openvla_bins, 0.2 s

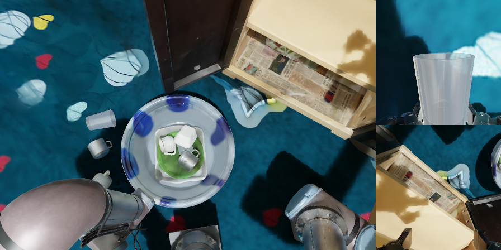R 463 -111 523, -10 -23 97, -99 15 -7, 87. L -327 323 1019, -4 14 99, -90 43 -9, 62. Camera 1101, 0 -25 -97

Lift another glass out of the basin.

128 128 128 128 128 128 255 128 128 128 128 128 128 239
